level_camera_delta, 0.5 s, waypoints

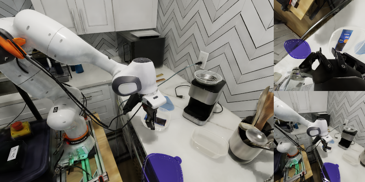R 77 504 414, 16 98 -7, 31 2 95, 48. Camera 593, -1 58 82, 100 2 0

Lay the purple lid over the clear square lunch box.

R536532382494487523486
